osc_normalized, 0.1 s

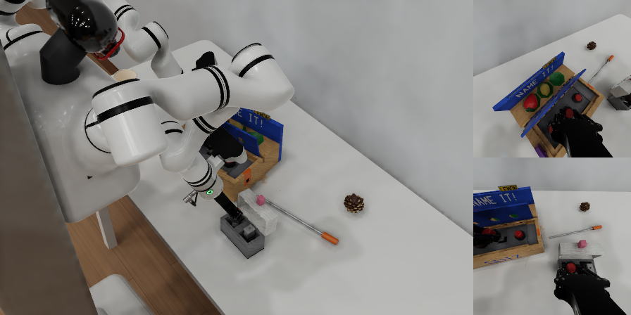R 252 -162 77, 43 -4 -90, -7 -100 1, 32. L 349 50 104, 30 -22 -93, -58 -82 0, 32. Camera -260 -773 1032, 46 55 -70, 76 -65 0

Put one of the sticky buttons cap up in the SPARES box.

[0.001, 0.000, -0.021, 0.000, 0.000, 0.000, 1.00, 0.000, 0.000, 0.000, 0.000, 0.000, 0.000, 1.00]
